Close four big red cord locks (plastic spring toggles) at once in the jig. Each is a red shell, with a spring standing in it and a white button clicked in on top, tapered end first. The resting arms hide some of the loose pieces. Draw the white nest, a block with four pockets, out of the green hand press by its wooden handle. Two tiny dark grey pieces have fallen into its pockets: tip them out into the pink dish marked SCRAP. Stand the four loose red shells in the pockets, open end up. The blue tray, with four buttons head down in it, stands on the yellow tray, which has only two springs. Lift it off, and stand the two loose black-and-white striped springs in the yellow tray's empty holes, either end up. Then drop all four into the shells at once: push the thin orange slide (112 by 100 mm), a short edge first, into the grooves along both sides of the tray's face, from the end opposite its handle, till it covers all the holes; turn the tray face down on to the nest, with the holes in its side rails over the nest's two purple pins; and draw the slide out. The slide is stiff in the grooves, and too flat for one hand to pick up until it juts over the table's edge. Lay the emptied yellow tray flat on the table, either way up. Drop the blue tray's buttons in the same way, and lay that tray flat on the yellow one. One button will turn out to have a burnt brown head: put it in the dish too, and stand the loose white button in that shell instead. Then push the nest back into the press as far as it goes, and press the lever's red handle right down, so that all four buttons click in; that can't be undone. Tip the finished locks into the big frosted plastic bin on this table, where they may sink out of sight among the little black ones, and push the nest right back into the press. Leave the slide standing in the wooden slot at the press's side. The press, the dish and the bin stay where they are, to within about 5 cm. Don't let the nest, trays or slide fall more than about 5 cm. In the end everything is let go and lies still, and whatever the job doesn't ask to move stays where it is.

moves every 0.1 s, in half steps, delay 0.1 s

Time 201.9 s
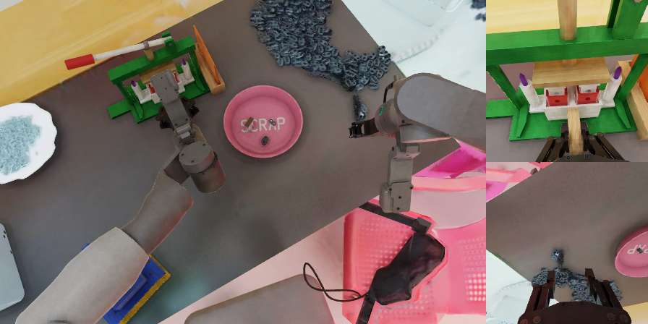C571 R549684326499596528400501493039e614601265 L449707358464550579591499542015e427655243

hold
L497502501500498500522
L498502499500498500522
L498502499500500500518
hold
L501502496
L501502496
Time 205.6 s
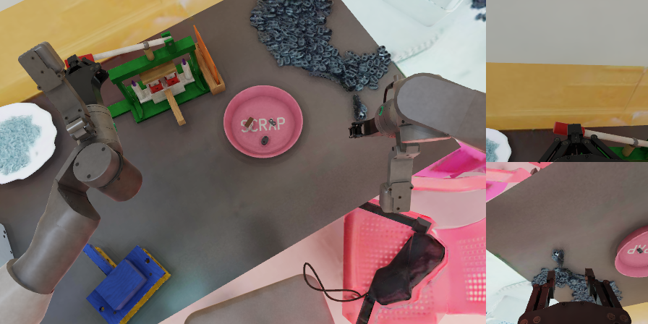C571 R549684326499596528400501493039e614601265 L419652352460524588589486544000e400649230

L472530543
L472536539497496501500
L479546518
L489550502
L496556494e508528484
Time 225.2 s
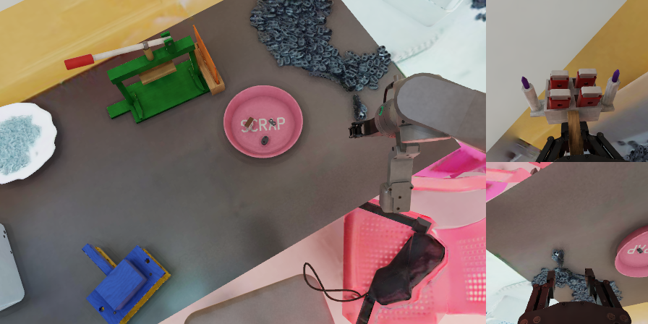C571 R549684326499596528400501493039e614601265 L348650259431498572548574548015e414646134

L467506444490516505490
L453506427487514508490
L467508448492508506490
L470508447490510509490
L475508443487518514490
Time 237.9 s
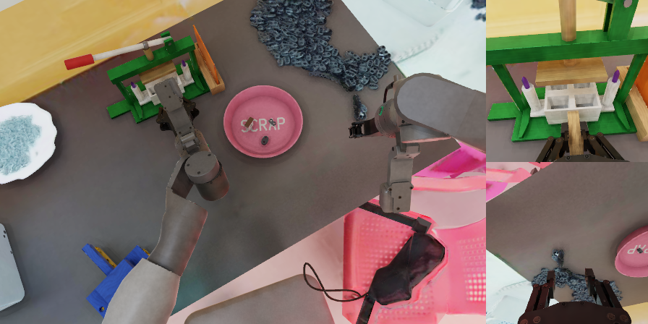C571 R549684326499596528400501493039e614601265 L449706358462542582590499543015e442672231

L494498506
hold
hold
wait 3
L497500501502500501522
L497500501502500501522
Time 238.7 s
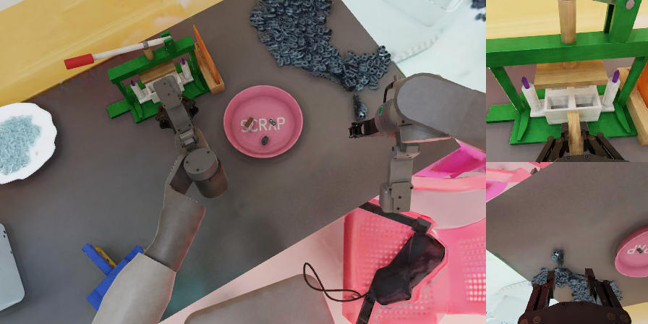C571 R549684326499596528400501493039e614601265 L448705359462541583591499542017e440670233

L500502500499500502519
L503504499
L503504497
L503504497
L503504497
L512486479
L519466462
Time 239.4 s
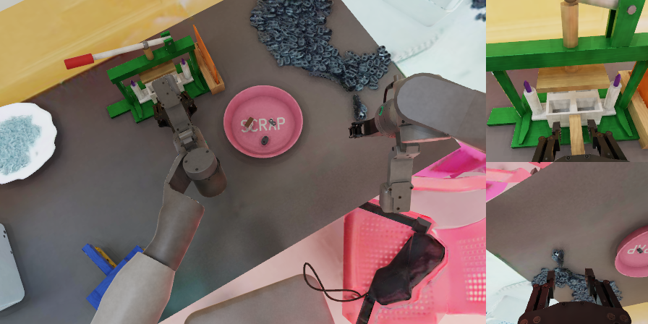C571 R549684326499596528400501493039e614601265 L448703358461541582590500543036e439671232

L532450445
L535442436
L532448443e485514476
L526460454e489508483
L515480476
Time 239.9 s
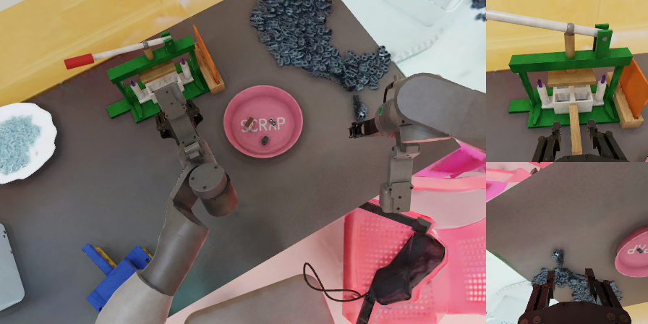C571 R549684326499596528400501493039e614601265 L453690346461541582590500543036e437674226

L511498491
L504508495
L504508495
L504508495
L504508495
L504508495
L503504497
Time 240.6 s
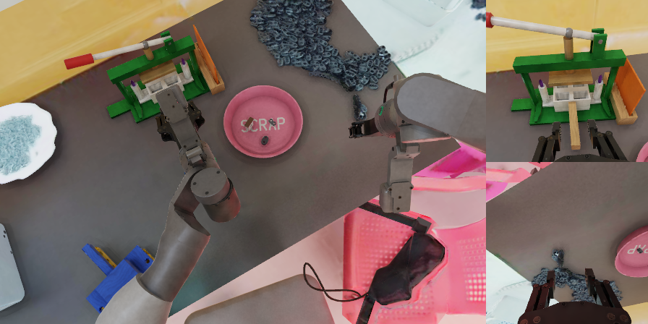C571 R549684326499596528400501493039e614601265 L454689345461541583591500543036e436674226

hold
hold
hold
hold
hold
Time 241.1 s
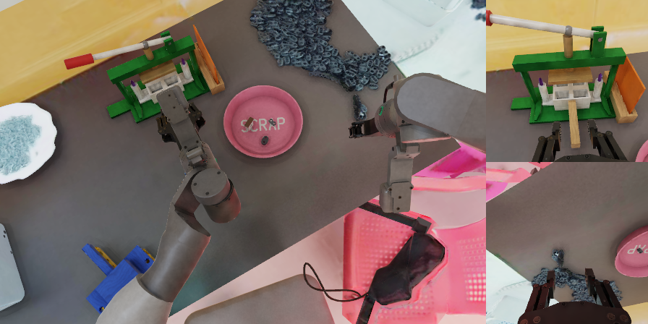C571 R549684326499596528400501493039e614601265 L455689345461541582591500542036e437674226

hold
hold
hold
hold
hold
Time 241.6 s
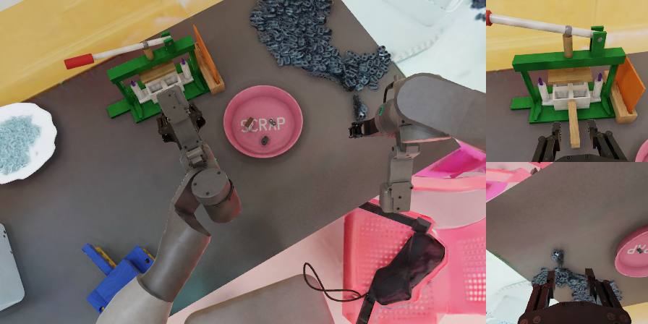C571 R549684326499596528400501493039e614601265 L455689345461541582591500542036e437674226

hold
hold
hold
hold
hold
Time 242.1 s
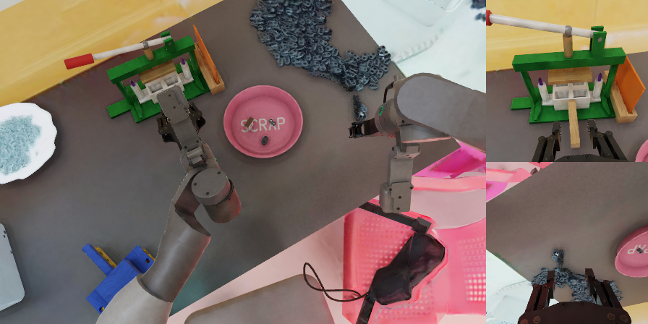C571 R549684326499596528400501493039e614601265 L455689345461541582591500542036e437674226

done
